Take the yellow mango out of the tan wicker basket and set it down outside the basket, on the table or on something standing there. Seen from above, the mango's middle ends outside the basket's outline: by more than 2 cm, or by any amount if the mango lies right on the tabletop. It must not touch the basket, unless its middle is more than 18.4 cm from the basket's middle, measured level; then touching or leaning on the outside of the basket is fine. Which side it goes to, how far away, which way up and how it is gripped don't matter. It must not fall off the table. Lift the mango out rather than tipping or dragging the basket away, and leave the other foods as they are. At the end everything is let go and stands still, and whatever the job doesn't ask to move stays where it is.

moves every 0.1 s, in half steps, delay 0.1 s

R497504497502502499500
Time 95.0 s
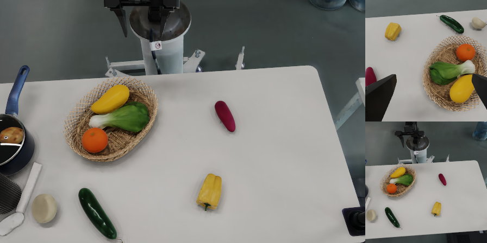C563 R476671398498566425400498501087

R490514489510508494500
R478526478519516490500
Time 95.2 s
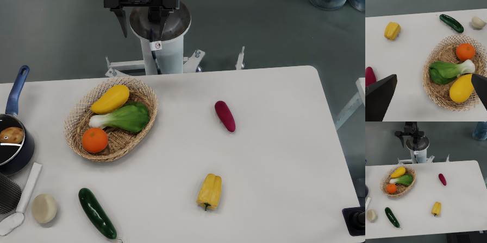C563 R475672397497568427400499503086

R469542468528522486500
R457556463535530482500
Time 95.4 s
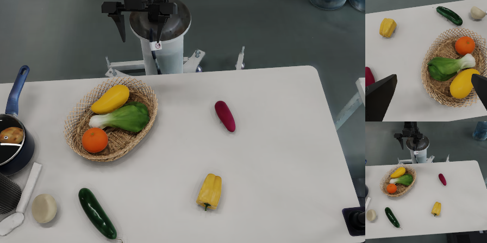C563 R472676394495575434401503510086

R449566463540536479500
R443578464544540478500
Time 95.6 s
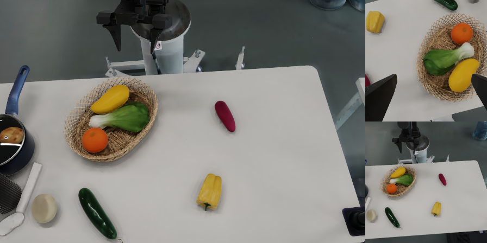C563 R467683391493584446403507524086

R439586469546544478500
R437592479546546480500
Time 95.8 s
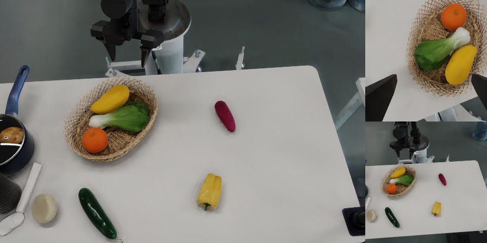C563 R462690388492590458407508535086

R439592488543546482500
R444588493541544483500
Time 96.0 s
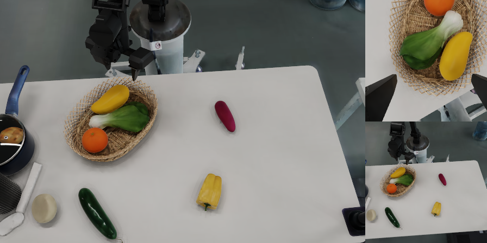C563 R455702386494597478417507555086

R449578500538540486500
R460566505531532489500
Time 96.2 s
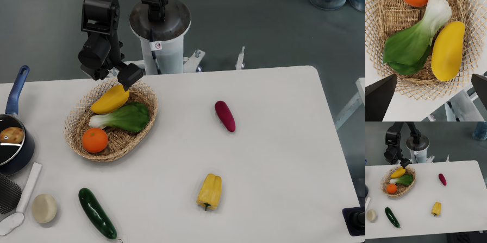C563 R449710387496600493426502567086

R470550507522524493500
R483530504514514495500
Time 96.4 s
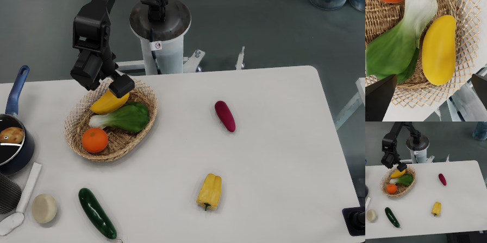C563 R446716388499600502432497573086

R494510501505506497500
hold
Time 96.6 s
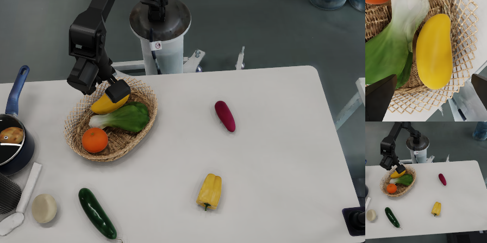C563 R445718388500600505434496575086

hold
hold
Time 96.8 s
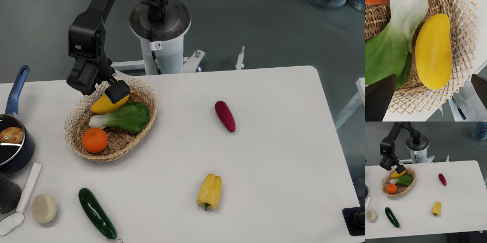C563 R445718388500600505434496575086

hold
R501510504500496500494
R505520512500492500494
R507526512500490500489
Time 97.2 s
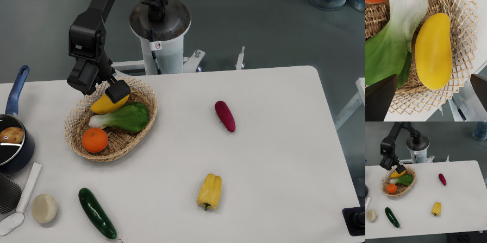C563 R445719389500600505433496574080

R506520510500492500500
R504520507500492500500
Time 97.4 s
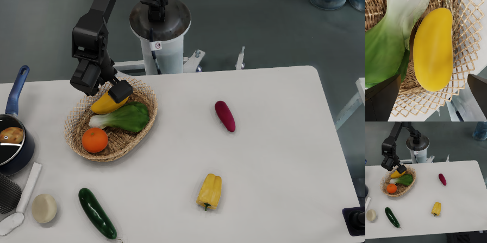C563 R446722390500600505430496571069

R505522505500490502500
R503526505500490500500
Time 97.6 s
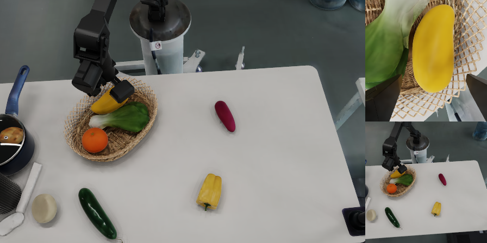C563 R447724391499600505428496569073

R501520504500494500500
R501516502
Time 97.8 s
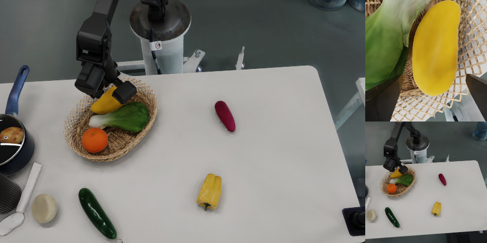C563 R447726391499600505426496567073

R500516500
R500518500
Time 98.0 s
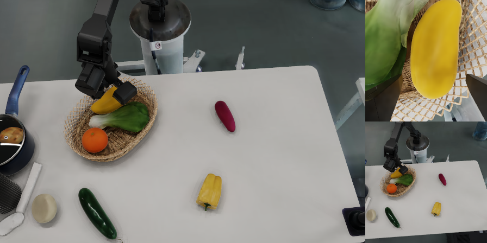C563 R447728391499600504426497567073

R500516500
R500516500
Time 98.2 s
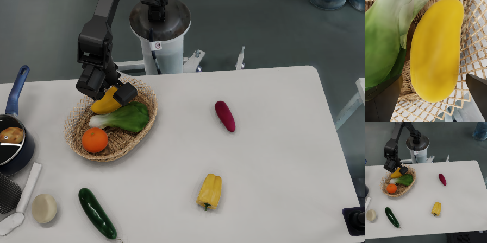C563 R447729391499600504426497567073

R502514500
R502510500
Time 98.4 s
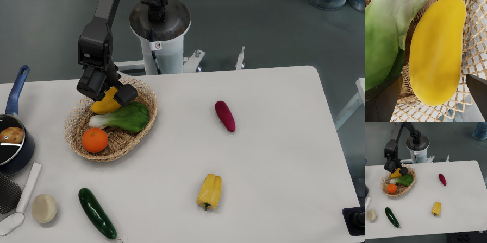C563 R447731391499600504426497567073

R502510500
R500508500
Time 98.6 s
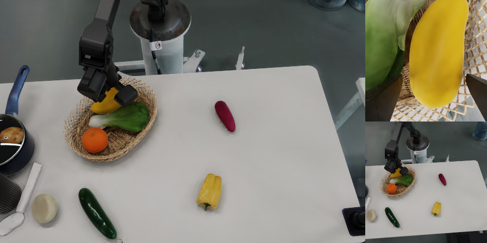C563 R447731391499600504426497567073

R500510500
R500510500
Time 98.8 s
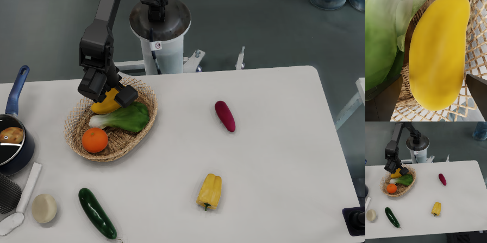C563 R447732391499600504426497567073

R500510500
R500510500
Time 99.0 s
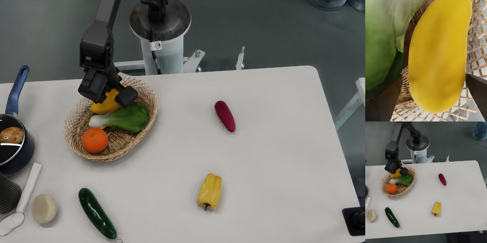C563 R447733391499600504426497567073

R500510502
R500510500
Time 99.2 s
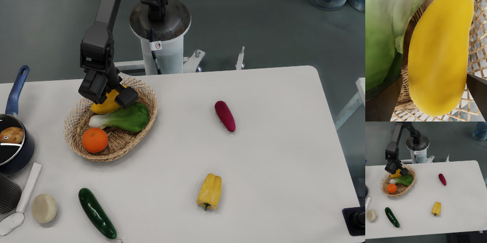C563 R447734391499600504426497567073

R500510500
R500510500
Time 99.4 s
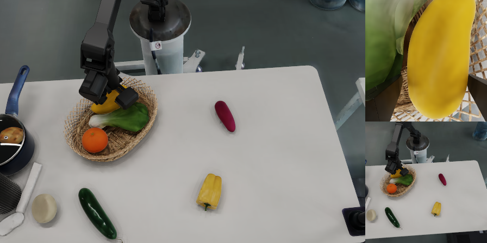C563 R447735391499600504426497567073

R502508500
R502504500500498500494
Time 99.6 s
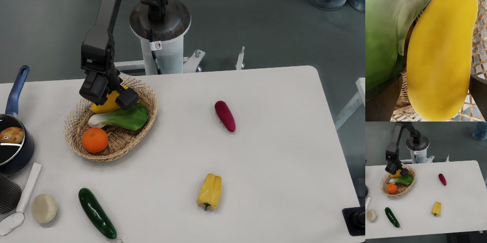C563 R447736391499600504426497567073

R500502500500500500494
R500502502502500500489
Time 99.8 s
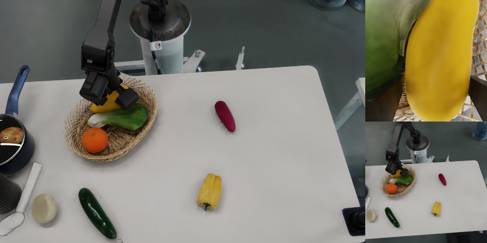C563 R447736391499600504426497567065

R500502500500500500489
R500502500500500500489
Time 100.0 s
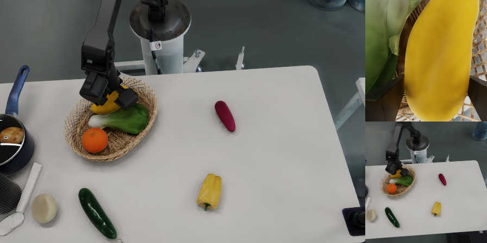C563 R447736391499600504426497567062

R500500502500500500489
R500502500500500500489
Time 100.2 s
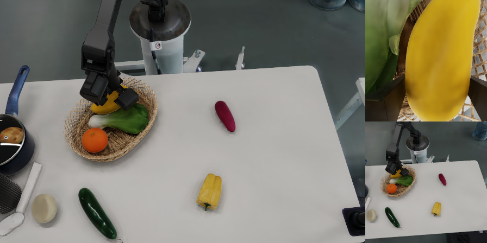C563 R447736391499600504426497567060

R500502500500500500489
R500500500500500500494
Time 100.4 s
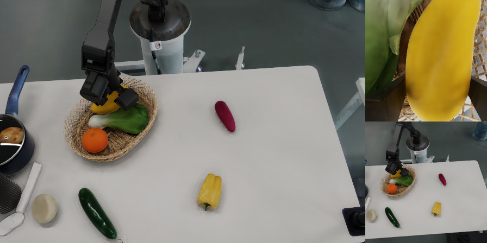C563 R447736391499600504426497567059

R499480496498500500494
R496428489493500503494
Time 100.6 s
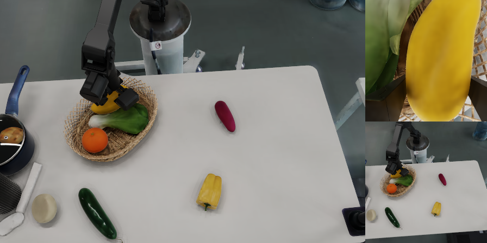C563 R447736391499600504426497567059

R495368485485500505505
R497332493480500506500
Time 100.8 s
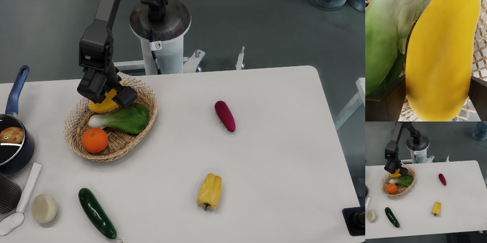C563 R447728390498600501426498567059

R503344507482500506500
R505394514489500504500
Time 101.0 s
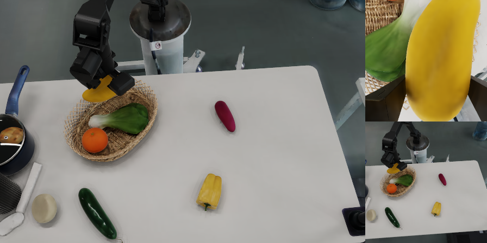C563 R446707389496600493426502567060

R504454509
R500490502
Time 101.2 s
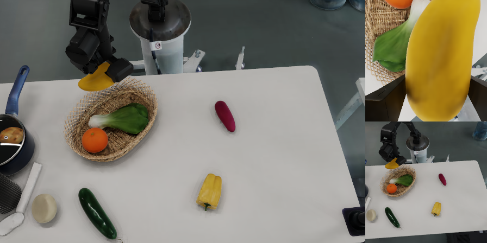C563 R447701390496600492426502567060

hold
hold
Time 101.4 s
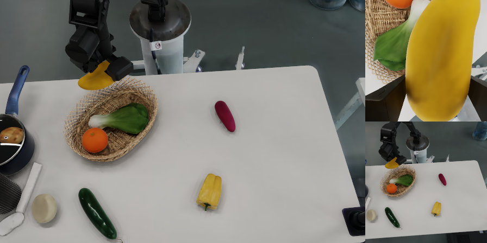C563 R447701390496600492426502567060

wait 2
R516504494500496500500
R556518482502484499500
R607538472509470498500
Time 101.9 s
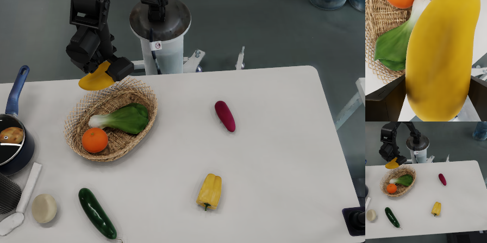C563 R451703389496600492423502564060

R653552471511460498500
R677562480513454499500
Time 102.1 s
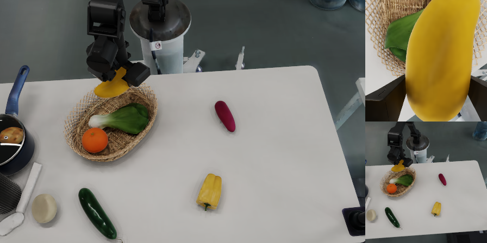C563 R465708386498600495415500552060

R684564496513452499500
R669558513512456501500
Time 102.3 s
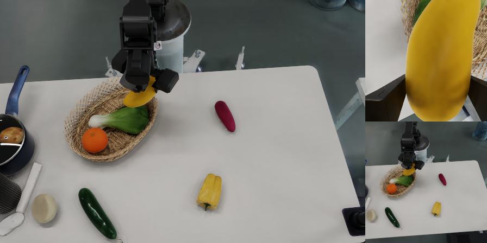C563 R484714386498600499407499537060

R637548522510464502500
R584530518506478501500
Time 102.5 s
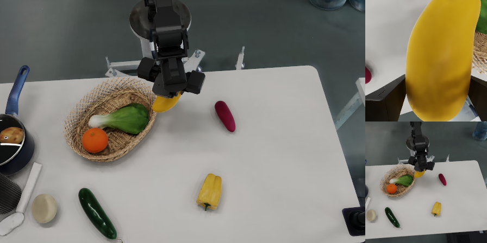C563 R496718388498600502404497527060

R533512508502492500500
R504502501
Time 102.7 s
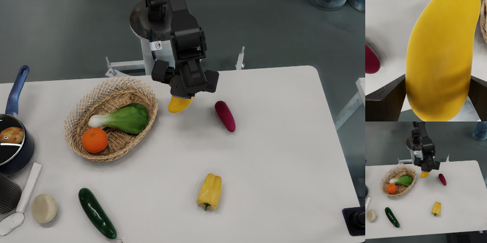C563 R503721389497600503402497520060

hold
hold
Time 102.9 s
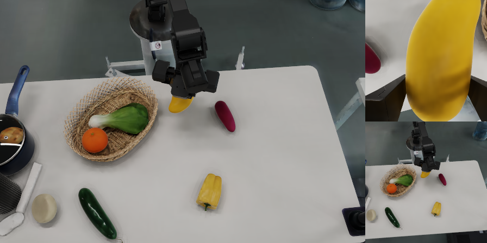C563 R503721389497600503402497520060

hold
R502512500
R500524500
R500530502
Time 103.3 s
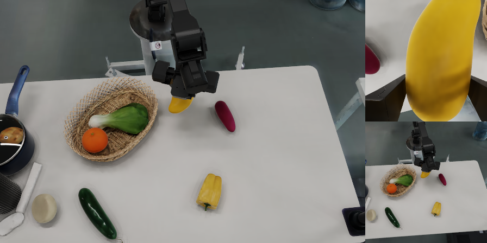C563 R503722389497600503402497520060

R500528500
R500524500
